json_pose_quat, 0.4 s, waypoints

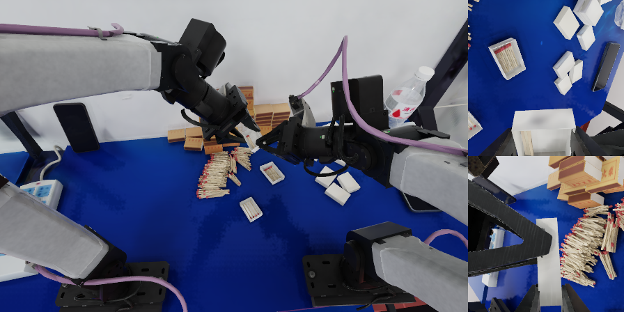R 225 -68 161, 42 77 -48, 19 -59 -78, 12. L 255 -38 163, 4 -66 -75, 21 -73 65, 33. Camera -84 -5 540, 60 0 -80, -3 -100 -2
{"right": {"position": [0.225, -0.068, 0.161], "rotation": [0.451, -0.860, 0.011, -0.236], "gripper": 0.012}, "left": {"position": [0.255, -0.038, 0.163], "rotation": [0.350, 0.931, 0.105, -0.018], "gripper": 0.033}}

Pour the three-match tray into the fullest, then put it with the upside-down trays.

{"right": {"rotation": [0.451, -0.860, 0.015, -0.238], "gripper": 0.011}, "left": {"position": [0.253, -0.038, 0.161], "rotation": [0.345, 0.933, 0.103, -0.024], "gripper": 0.048}}
